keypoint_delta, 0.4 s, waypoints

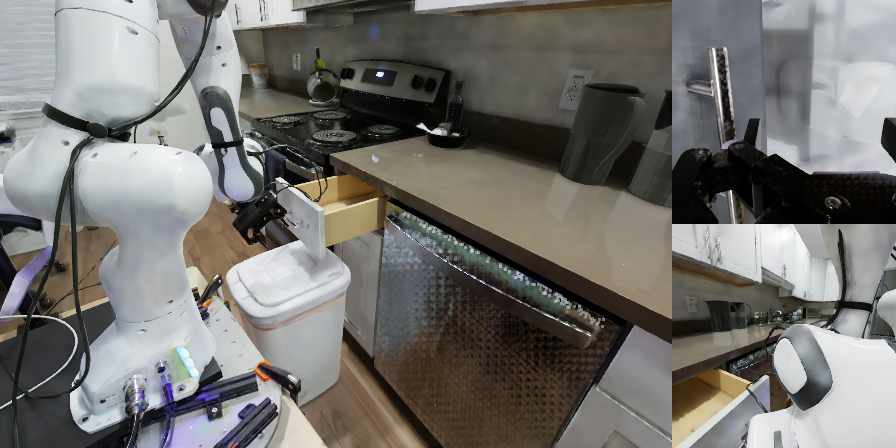R -187 529 868, 46 84 28, -72 53 -45, 87. Camera 360, 0 49 87, 100 0 0

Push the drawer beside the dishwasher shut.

R569504551505490506502501503
